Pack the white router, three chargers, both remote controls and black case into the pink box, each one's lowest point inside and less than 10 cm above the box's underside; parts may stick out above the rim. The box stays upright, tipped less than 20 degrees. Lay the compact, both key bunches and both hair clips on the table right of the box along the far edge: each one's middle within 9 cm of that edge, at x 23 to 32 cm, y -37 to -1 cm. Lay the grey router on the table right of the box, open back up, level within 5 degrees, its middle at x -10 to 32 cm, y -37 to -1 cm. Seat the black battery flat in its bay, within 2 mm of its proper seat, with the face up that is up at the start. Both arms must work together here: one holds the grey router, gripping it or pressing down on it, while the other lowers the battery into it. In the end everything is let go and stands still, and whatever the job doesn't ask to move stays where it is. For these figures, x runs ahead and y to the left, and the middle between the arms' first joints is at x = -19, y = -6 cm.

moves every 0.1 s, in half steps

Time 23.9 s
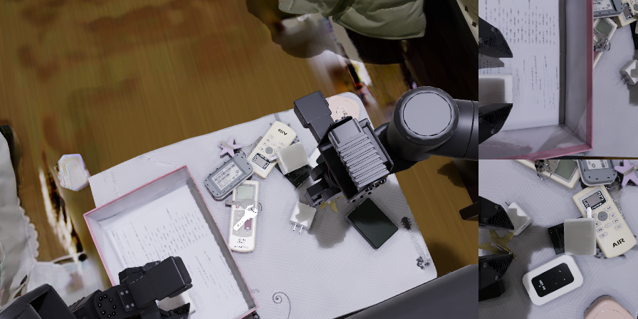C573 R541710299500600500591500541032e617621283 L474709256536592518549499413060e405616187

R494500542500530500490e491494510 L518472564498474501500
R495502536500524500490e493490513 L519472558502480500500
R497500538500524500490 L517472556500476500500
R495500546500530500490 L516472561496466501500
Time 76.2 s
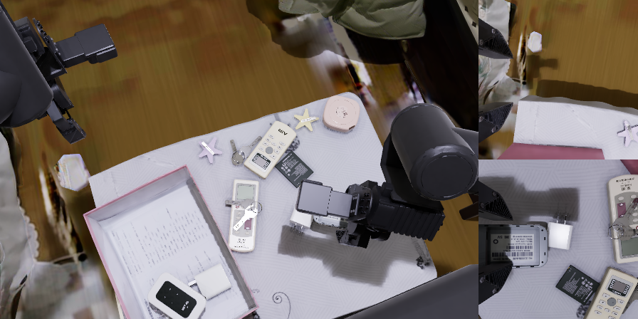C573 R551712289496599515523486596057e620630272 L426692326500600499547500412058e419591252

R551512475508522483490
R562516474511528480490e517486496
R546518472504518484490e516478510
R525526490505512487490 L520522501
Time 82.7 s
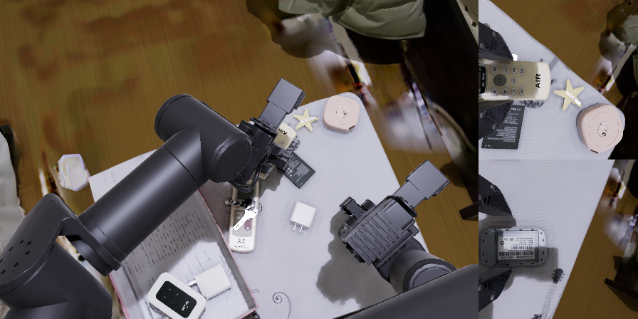C573 R561718284518596520566503425068e604649208 L516720325523592533583500444052e451633251

L505422505
L502448507
L502478507
hold
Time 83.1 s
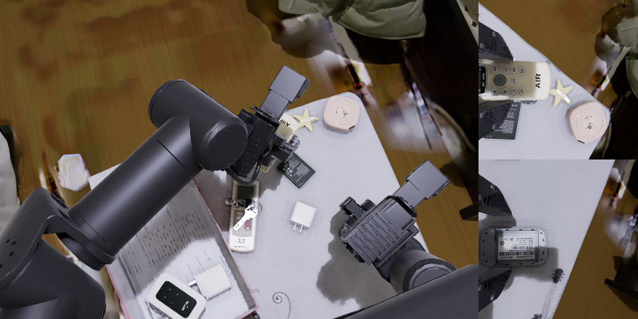C573 R561718284518596520566503425068e603649208 L516712325523591534583500444052e449632251

hold
hold
hold
hold
hold
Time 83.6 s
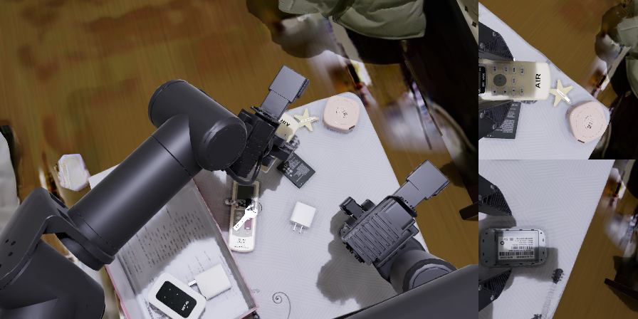C573 R561718284518596520566503425068e604649208 L516712325523591534583500444052e448632251

R489498502500486498500 L484478488500506500490
R476496505500472498500 L467458474498510500490
R480494506502480500500 L473468485
R482496506502482500500 L477466484502506500490
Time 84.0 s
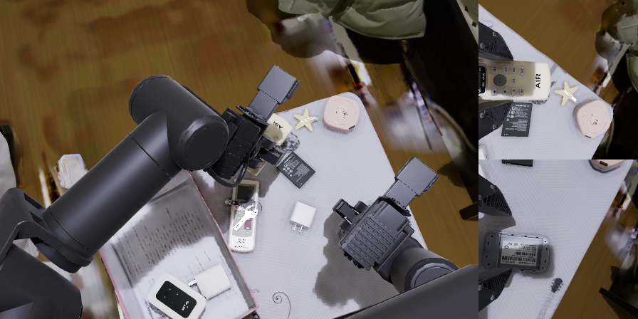C573 R558717285516596522575503434068e606649210 L512706321525591532580500440052e442629250

R481500504500478500500 L471456468500510500490
R478500507500474500500 L456448469500510500490e437468487
R486498505500484500500 L473466485e457470498
R486498505500484500500 L467474482503506503490
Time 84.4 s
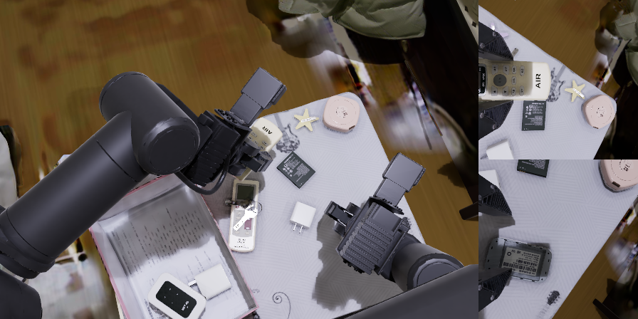C573 R555717285513596524584502446068e609649214 L505699316527591531576500435052e433625248

R481500504500478500500 L461470464500510500490
R478500507502474500500 L448464459500510500490
R485500505501484502500 L466474478
R487500503500484500500 L465484473500506500490e457468481
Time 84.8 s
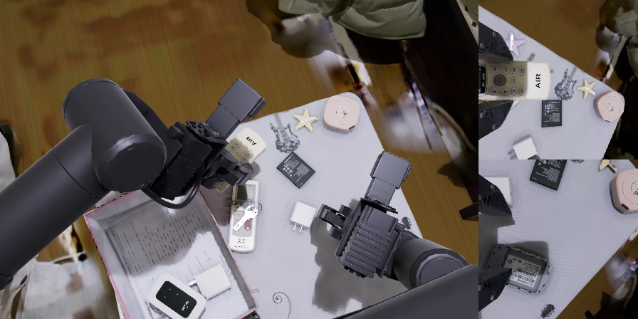C573 R552717286510596526591502458068e611648217 L498693309528591529573499431052e423621243

R483500502500478500500 L456486459500510500490e445460470
R480500506500474500500 L439484454501510502490
R486500505500482500500 L466490471500508500490
R486500505500482500495e498502508 L466496471500508500490
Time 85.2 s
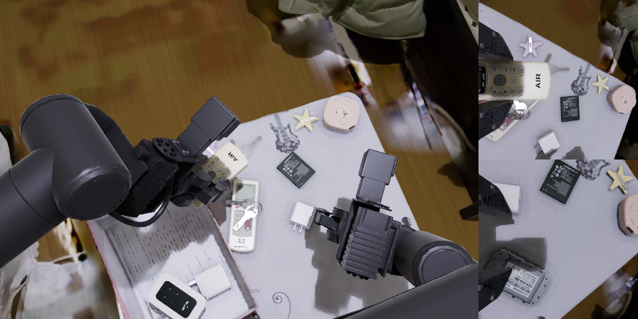C573 R549717286506596527596502472068e613648222 L489691302530591527568499427052e414615236

R483502504500478500495e498502510 L456498461500508500490
R480500506500478500500 L440500451500508502490
R486500505500484500500 L464500469500506500490
R485500505500482500500 L464500469500508500490
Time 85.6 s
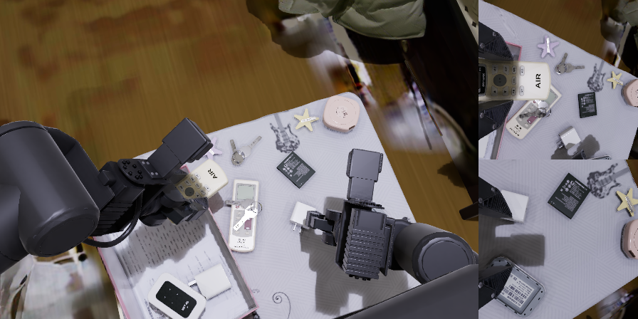C573 R547717287503596527599502483064e613648224 L480691295531592526565500424052e407610228

R483502504500478500500 L456500461500510500490
R480500506502476500500 L440504451500510502490
R489500503500484500500 L465504467500506500490
R487500503500482500495 L466518469500506500490
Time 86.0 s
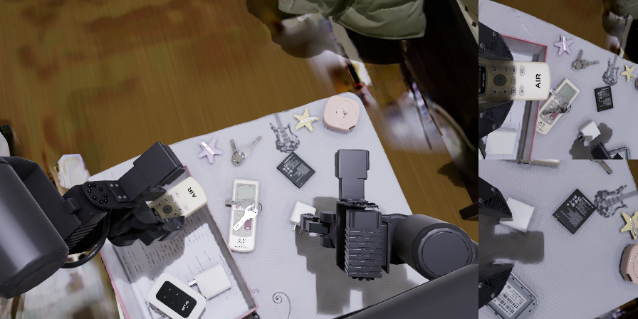C573 R543718288499596528600501499064e615648229 L471692287533591524559500419052e401604217

R483502504500478500495 L461530464500510500490
R480502506500474500500 L448542451498510501490
R486500505500484500500 L473526467498506500490
R488500505500484498500 L485540478498506500490
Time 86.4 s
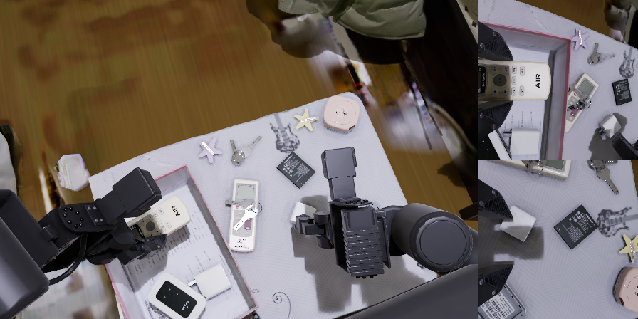C573 R540718288496596527599501513060e615648234 L464697282534591523554501416052e399602209

R483502502500478498500 L491560487500510500490
R480500506500474500500 L483580477496508501490
R487500503500484500500 L494550482496506499490
R486500505500482500495 L498550489498504500490
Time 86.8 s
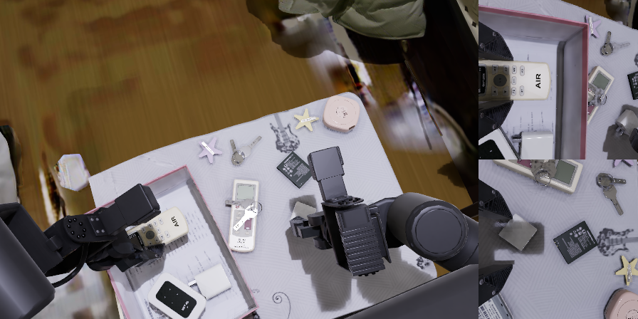C573 R537718289492596526596500527059e615647239 L462709280535591521550501413052e400605208

R481502504500474500495 L500564498500506500490
R482500508502476500500 L500568492498506500490
R478500507500472498500 L500556492
R474500504499464496500 L499550496
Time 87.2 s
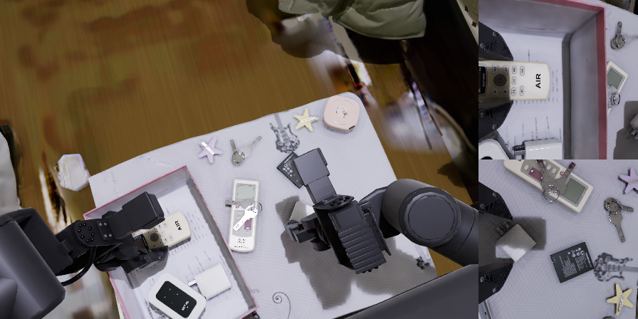C573 R533718289488596524589500546055e614647246 L462720279536591520547501412052e402610211

R469498509498462493500 L501532496498500500514
R471500511498462493500 L501512496498500501513
R468498513498462493500 L500500500500500500511
R469498509496462493500 Le501508494
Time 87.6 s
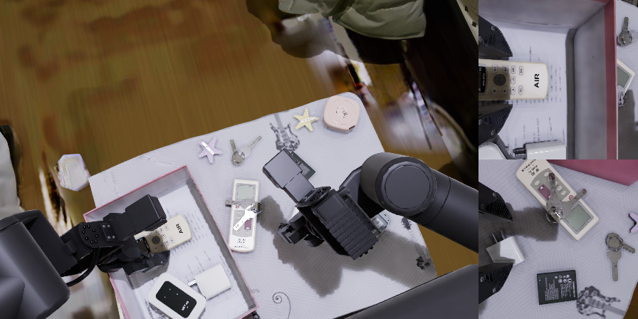C573 R528719290487598518573497569055e607646257 L462722279536591519547500412063e402611211

R467498510498462493500 L498488500e498502489
R469498511498462493500 L496478493
R469498509498462491500e461470577 L493460496
R469498509498462491500e460464581 L490450498
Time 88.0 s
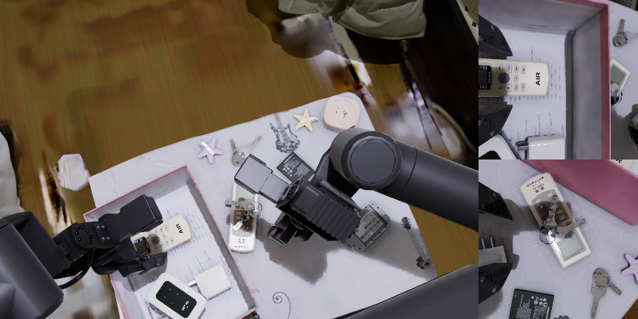C573 R522719290488599511551496586055e599644269 L461717278536591519547500412064e401609209

R474498514498460491500 L493464502
R472500514498460491500 L495486503
R468498513498462493500
R469498509498462493500e452454563
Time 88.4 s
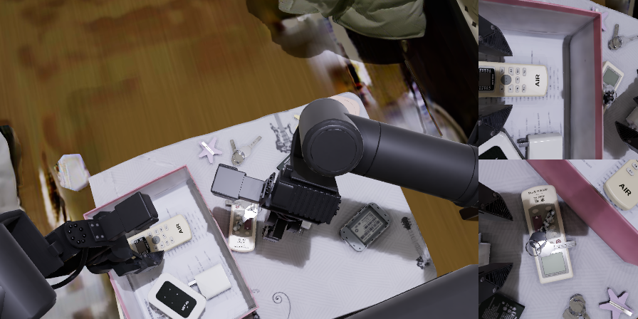C573 R516719291491599505525497597055e589638280 L460714278536591519547500412064e401607207

R471496511498462491500e453442569
R475496517500460490500
R485496513501476494500
R487498509501480496500
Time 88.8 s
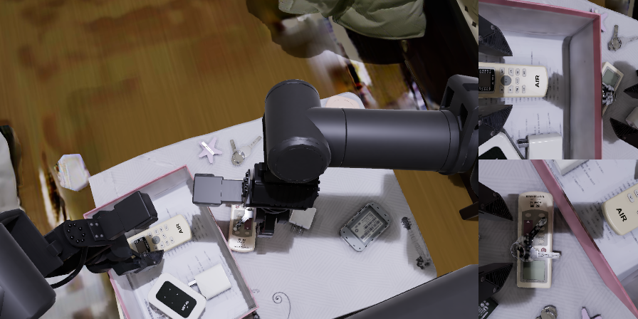C573 R512719292495600502504498600055e581629290 L460714278536591520547500412064e400607207

R486500505499478496500e467444543
R482496508501476494500e460434546
R496498516503484495500
R495500513501486496500
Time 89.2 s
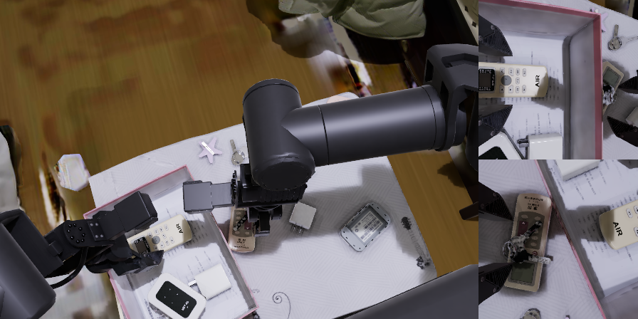C573 R509719293497600501490499600055e575620296 L460714278536591519547500412064e400607207

R491500504499484496500
R486498507499480496500e462452522
R488500505499480496500e462448522
R499498514503488497500
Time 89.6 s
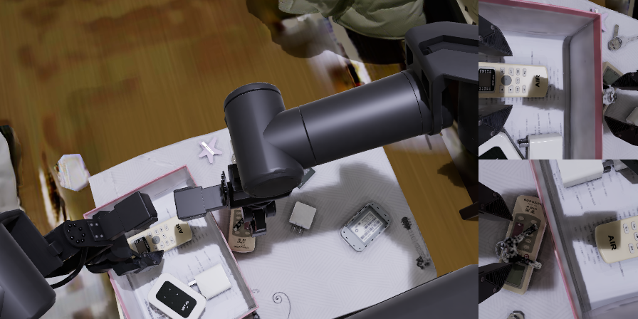C573 R506719293500600499478500598055e569613299 L460714278536591519547500412064e400607207

R502498509
R503500503
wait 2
R501510502500502500500
R501518504
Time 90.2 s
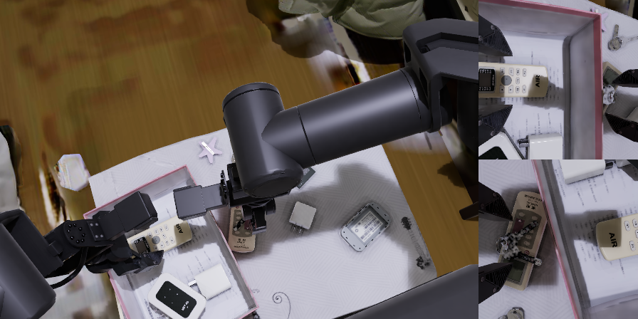C573 R506720294500600500478500598055e568612300 L460714278536591519547500412064e400607207

R501516502500504498500
R502514499
R500514498e494498501
R500512500498502500500e493494502
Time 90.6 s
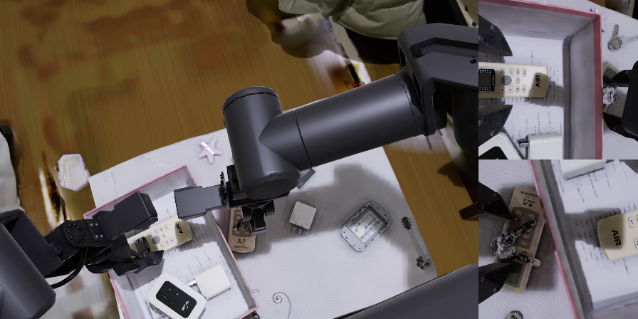C573 R506723294500600500480500598055e567613299 L460714278536591519547500412064e400607207

R501510502
R500510502500502500500
R500510498
R502510499
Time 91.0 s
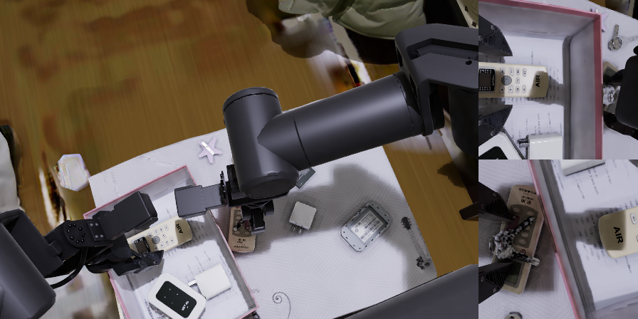C573 R506724294500600500481500598055e567613299 L460714278536591519547500412064e400607207

R502508499
R502506499
R502506499
R502506499
R502506499
R502506499
R502506499
R502506499
R502506499
R502506499
R502506499
R502506499
R502506499
R502498499500502500493
R502492499500502500493
R500492498500502500488
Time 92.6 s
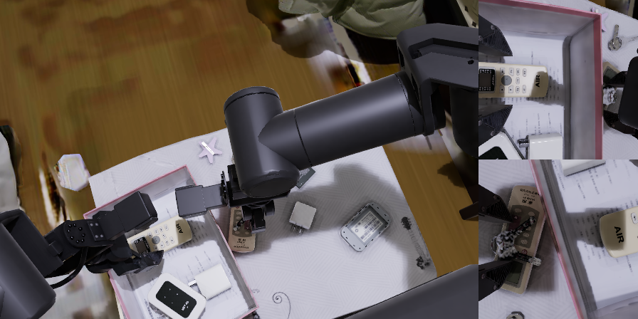C573 R507724294500600500481500598049e567613299 L460714278536591519547500412064e400607207

R498496500500500500492
R500500500500500500473
R500500498500500500477
R500500500500500500483
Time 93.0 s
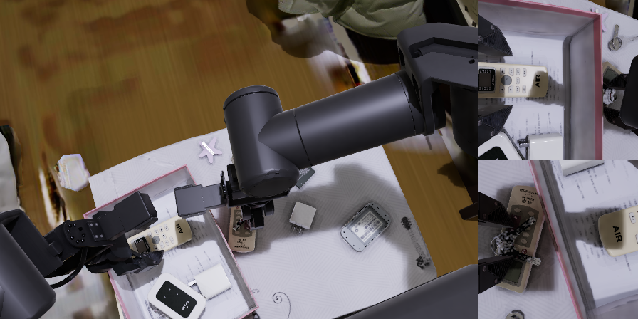C573 R506723295500600500481500598039e567613299 L460714278536591519547500412064e400607207

R500500498498500500483e495490503
R500486498498500500483e498482508
R501470502
R499454504
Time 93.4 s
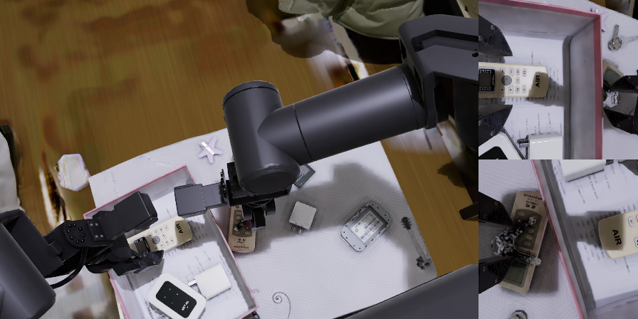C573 R507721294501600499481501598039e567611300 L460714278536591519547500412064e400607207

R497444503
R495462503
R493486502
R498498501
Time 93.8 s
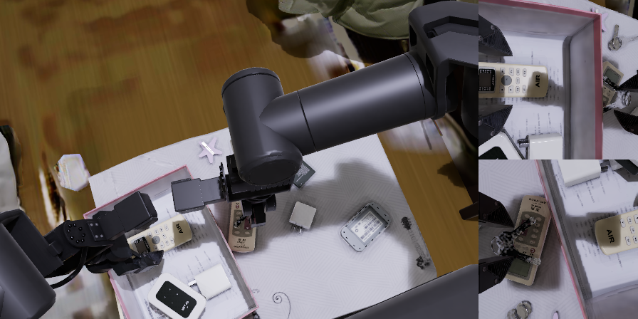C573 R507714294500600500481500598039e569607302 L460714278536591519547500412064e400607207

hold
R510498527500504500490
R520498552500508500490
R530500573502512500490
R530500573502512500490
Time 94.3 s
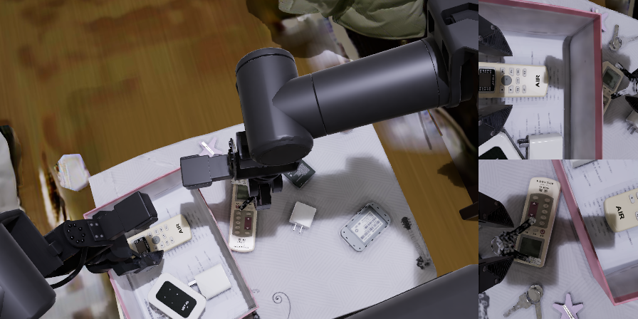C573 R510714304500600499486501599039e572605303 L460714278536591519547500412064e400607207

R530500571502512500490
R528498571502512500490
R530500573500512498490
R530500573500512498490
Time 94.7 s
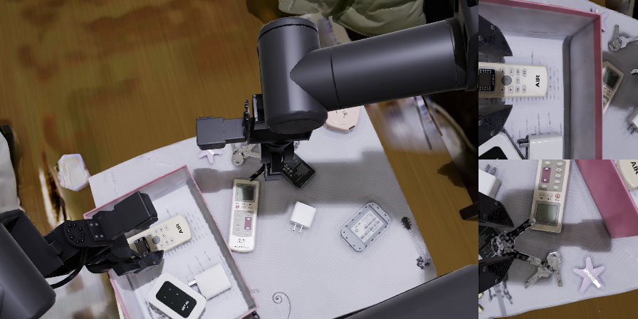C573 R516714317500600499494501600039e575601304 L460714278536591519547500412064e400607207

R521498550502508500490
R521504548502508500490
R523512557500510500490
R530514571502512499490
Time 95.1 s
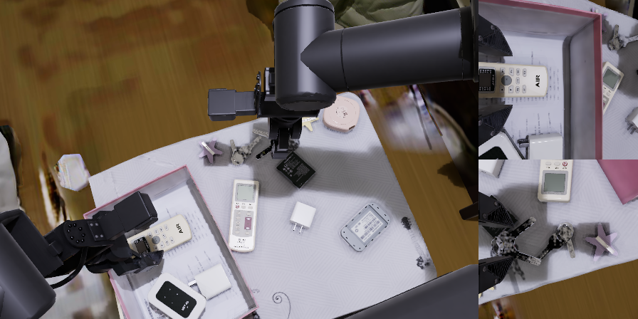C573 R520715328500600500501500600039e576601304 L460714278536591519547500412064e400607207

R521538548502512499490
R510560525500510500490
R506550501498506500490
R507536498
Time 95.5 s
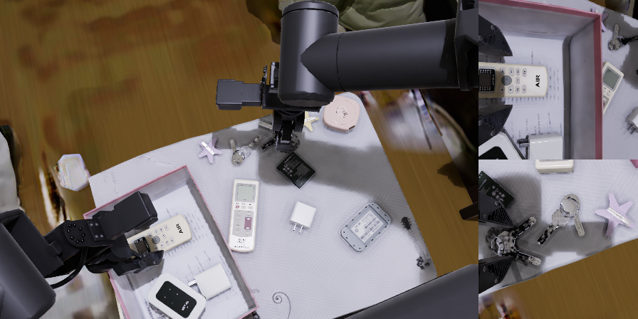C573 R522724333500600500507500600039e574605303 L460714278536591519547500412064e400607207

R500532500
R500522498498502500514
R501510496498502500513
R500500500500500500511e505508497 L522482509
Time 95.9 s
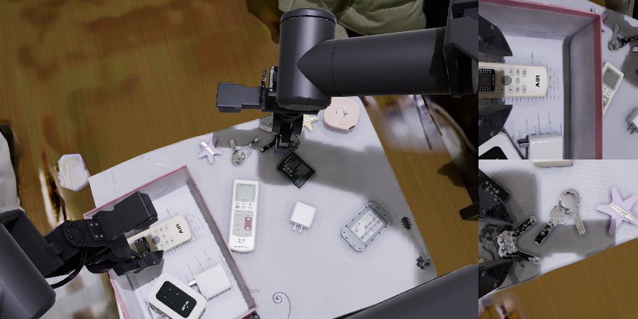C573 R522727334501600500507500600048e573607302 L460714278536591519547500412064e401608208

R498500500500500500505 L543464519
R497500495 L546462523
R499490498 L543462525498492501500
R500478502 L548458524492478506500
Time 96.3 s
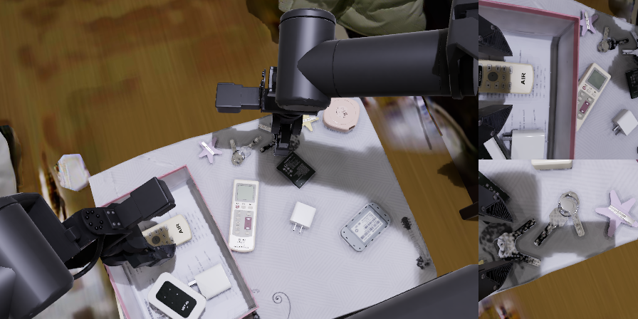C573 R522726333500600500507500600051e573608302 L466709280534592518551498414064e402608212

R501478502 L551456529497484503500
R499466504 L553460529495480503500
R500452502 L557462528488470507500
R502442511 L573458538490470506500
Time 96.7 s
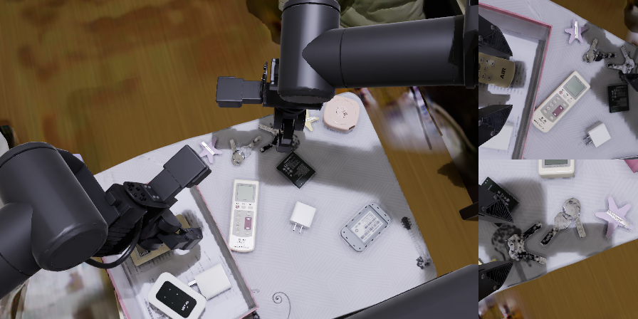C573 R523719333501600499507500600051e576604304 L478700286524595518567496426064e410617226

R506442516 L571464540491468504500
R505460514501502502500 L550480524491478502500
R507478514501516502500 L550488524491476504500e537496560
R515488516500528500500 L558490531490472506500e537478570
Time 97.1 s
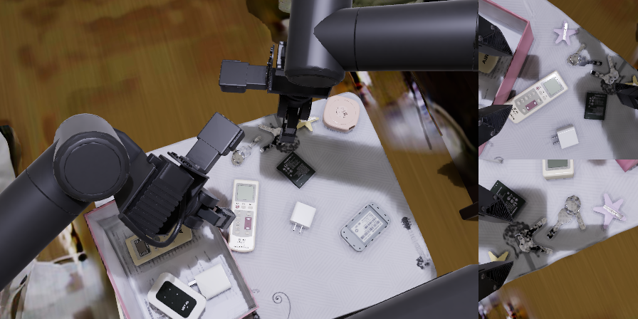C573 R525712335500600500515500599051e579600305 L490695291519597515581494441064e421623238

R513492515500524500500 L541496524492480506500
R511496515500524500506 L540512522492480506500
R517498514500530500506 L549526526489472510500
R513498513500524500500 L545522517490480506500
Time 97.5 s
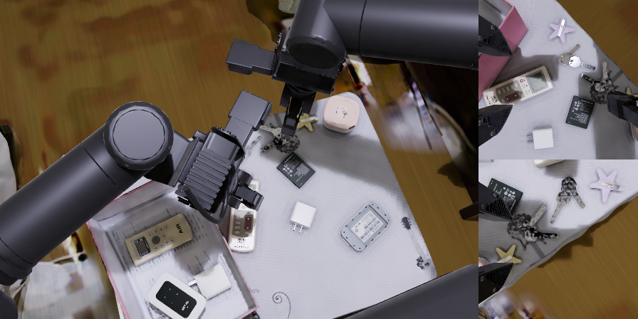C573 R528711338501600500532499595055e580602304 L499698296511599511590495456064e430623247

R513500513500524502505 L528538511492480506500
R517500516500530502500 L520556513490472508500
R516502512500524500500 L523548499491480504500e530508513
R514502512498522500500 L511544497491482504500e520504511
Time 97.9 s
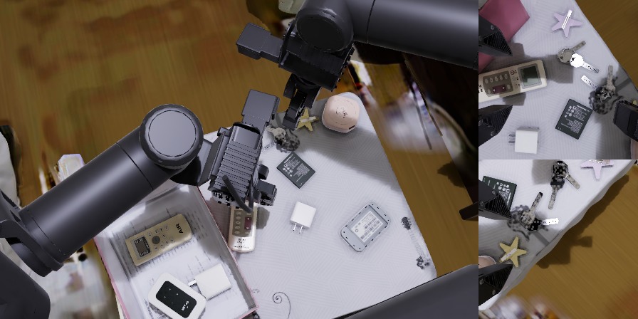C573 R530711341500600500548499588059e580605303 L503707298506600507596496471064e437626250

R510500509498522500500 L501544502492480506500
R514500512500520500500 L502544500492482506500
R509502506500516502500 L503536495493486502500
R511502507500514500500e504494501 L503528497495488503500
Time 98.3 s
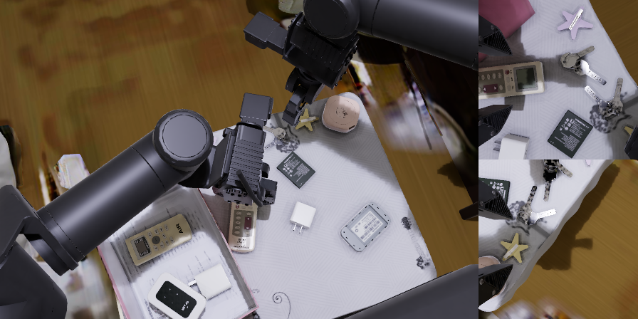C573 R532711342500600500559500581059e580606303 L503714298503600503598498483064e441628251

R511500507500514500500e501492502 L502524499497490503500
R514498512500512498500 L502518499498492501500e506494510
R510500511500510500500 L500516498498494501500e503490511
R508500508500510500500 L498514501499494504500
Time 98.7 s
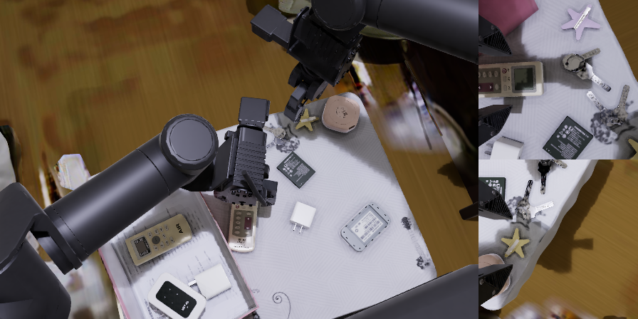C573 R534711344500600500566500575059e580605303 L503718298501600501599499489064e442628251

R505500503500510500500 L501514502497494503500
R507500504500510500500 L502514499498494501500
R505502503 L500510498
R503502503 L500504498
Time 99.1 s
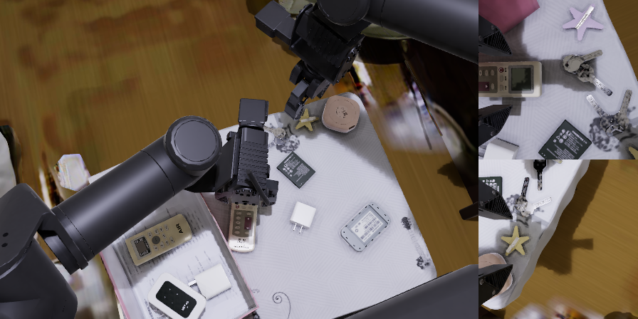C573 R534711345500600500570500572059e581606303 L503720298500600500600500492064e443629252

Re500492502 Le501492506
Re501492502
R504498501
hold
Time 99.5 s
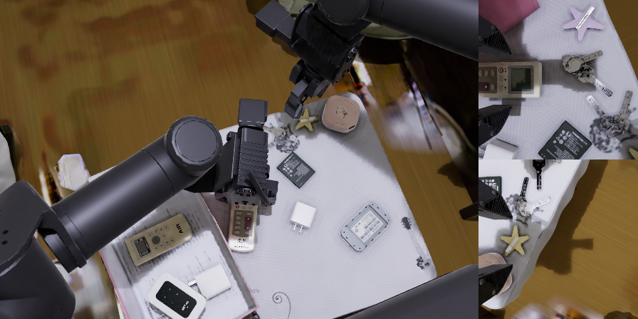C573 R534711345500600500570500572059e580605303 L503720298500600500600500492064e443628252

hold
hold
hold
hold
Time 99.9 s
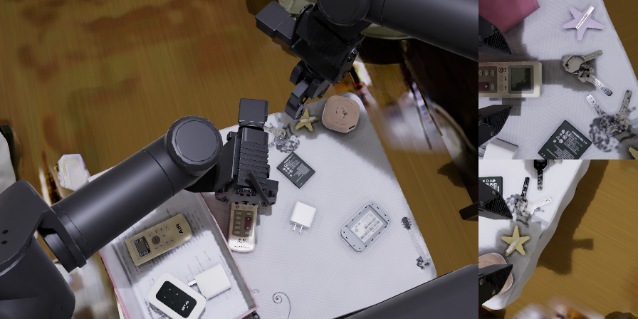C573 R534711345500600500570500572059e581605303 L503720298500600500600500492064e443628252

hold
hold
L499514504
L499526506498498500500
L497528503
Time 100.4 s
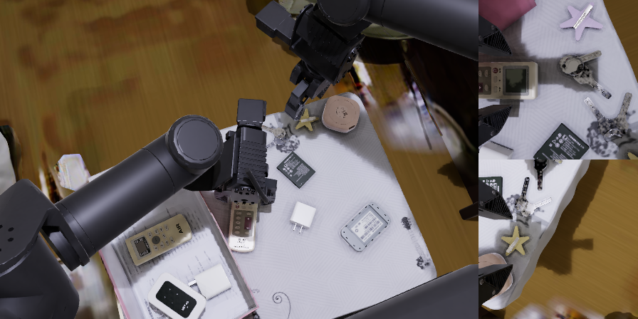C573 R534711345500600500570500572059e581605303 L503723299500600500600500493064e444628253

L500526500
L501522496
L501516496
L501508496500500500488
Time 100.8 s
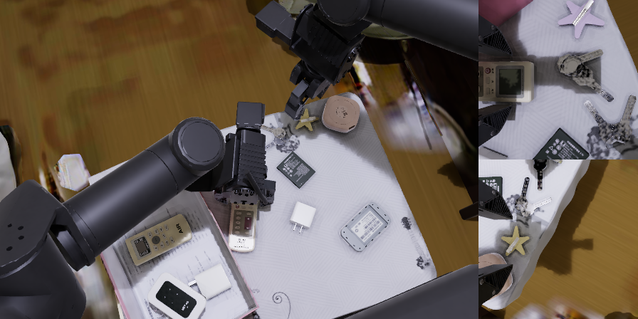C573 R534711345500600500570500572059e581605303 L502726299500600500600500493064e446629253

L503504497500500500488
L502502499500500500470
L500502500500500500476
L500504500500500500483
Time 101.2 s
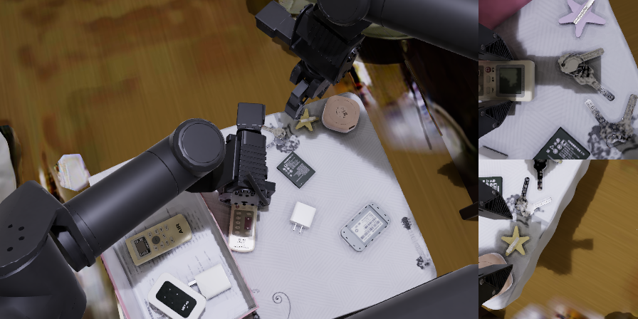C573 R534711345500600500570500572059e581605303 L503727299500600500600500493050e446629253

L500504500500500500483
L505492503500500500483
L513482505
L520460511
L525444514
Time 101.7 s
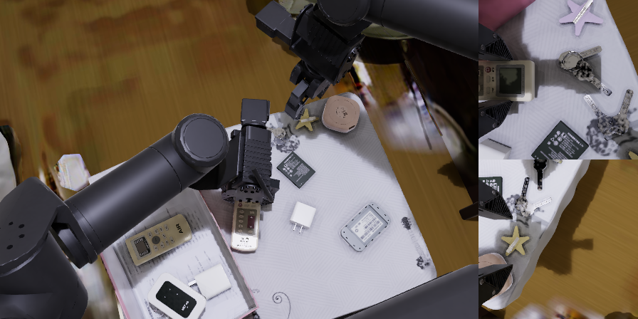C573 R534711345500600500570500572059e581605303 L504724299500600499600500493050e446628253

L525438516
L523440514
L514464510
L506486508e500488510
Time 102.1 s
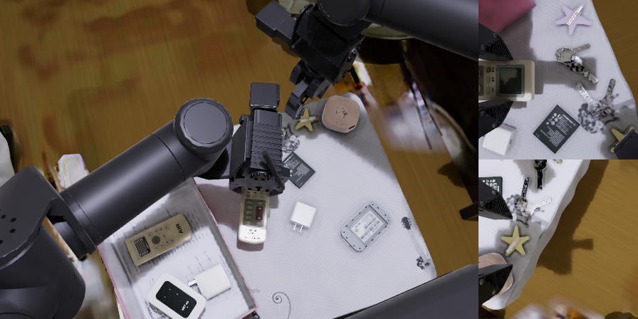C573 R534711345500600500570500572059e581605303 L508713301500600499600500493050e446626255

Le501490506
hold
hold
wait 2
L502470500
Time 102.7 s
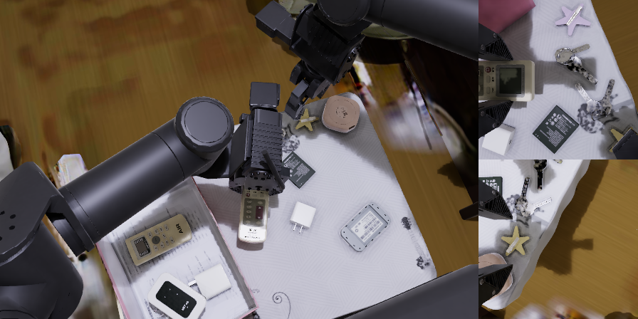C573 R534711345500600500570500572059e581605303 L508713301500600500600500493050e446625256

L502442500
L499414506502512500490
L495400503502524500490e474432531
L476400496502532500490e460414529
